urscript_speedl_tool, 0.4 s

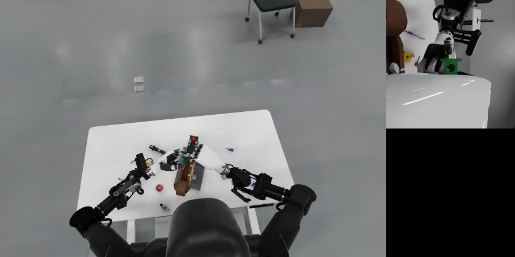R -50 869 354, -92 38 5, -38 -92 3, 19, tips -57 135 183, -64 173 195, -55 135 143, -77 133 138, -98 136 136. L -62 872 346, 76 -53 -37, 36 -12 92, 48, tips 27 128 194, 33 192 203, 30 137 150, 52 135 148, 72 138 148. Camera 1229, -2 87 50, 100 2 0

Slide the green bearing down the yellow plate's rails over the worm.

speedl(in_tool([0.002, -0.001, 0.001, 0.00, 0.00, -0.01]), a=5) # right
rq_move(255) # right
set_thumb([0.000, 0.000, 0.000]) # right
set_index([0.000, 0.000, 0.000]) # right
set_middle([0.000, 0.000, 0.000]) # right
set_ring([0.000, 0.000, 0.000]) # right
set_little([0.000, 0.000, 0.000]) # right
speedl(in_tool([0.002, -0.001, 0.000, 0.00, -0.01, 0.00]), a=5) # left
rq_move(255) # left
set_thumb([-0.004, 0.010, -0.004]) # left
set_index([-0.004, -0.023, 0.000]) # left
set_middle([0.000, 0.000, 0.000]) # left
set_ring([0.000, 0.000, 0.000]) # left
set_little([0.000, 0.000, 0.000]) # left
